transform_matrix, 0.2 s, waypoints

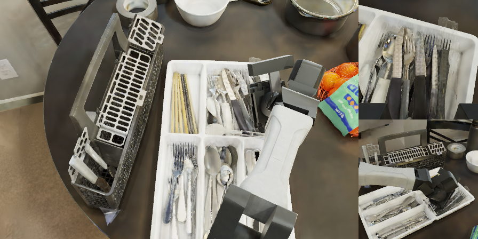R 593 -123 36, 60 30 -75, 43 -90 -2, 26. Camera 146 -12 759, 49 10 -87, 17 -99 -1
matrix: 0.678 0.432 0.595 0.593 0.311 -0.902 0.300 -0.123 0.666 -0.018 -0.746 0.036; gripper: 0.026

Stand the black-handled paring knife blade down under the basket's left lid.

matrix: 0.662 0.426 0.617 0.595 0.309 -0.905 0.293 -0.119 0.683 -0.004 -0.730 0.040
